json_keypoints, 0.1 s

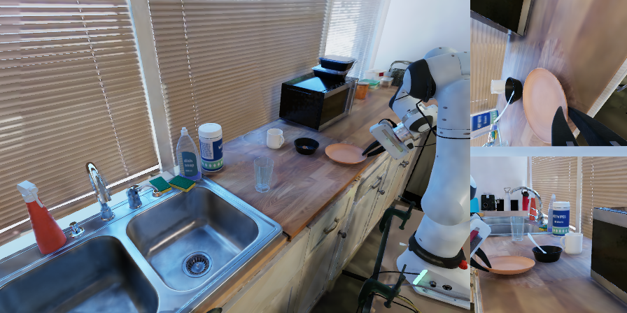R 285 -445 229, 64 22 -74, -70 -22 -67, 10. Camera 200 789 878, 49 -70 -52, -82 -57 -1
{"arm": {"points": [208.1, -471.3, 317.9, 295.5, -442.0, 239.6, 274.2, -448.7, 219.2]}}

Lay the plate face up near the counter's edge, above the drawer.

{"arm": {"points": [206.7, -468.5, 314.0, 300.0, -437.4, 242.1, 270.8, -447.2, 212.6]}}
